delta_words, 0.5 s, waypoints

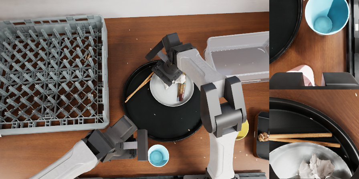R 143 881 381, -16 97 16, 67 -1 74, 49. L -74 827 88, 32 95 3, 1 2 -100, 4. Camera 902, -2 93 36, 100 2 0

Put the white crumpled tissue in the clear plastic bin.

R right 2 down 11 near 3 tipnear 1 cw 1 close 44 L left 5 down 15 away 1 tipaway 1 ccw 2 tipleft 1 open 16
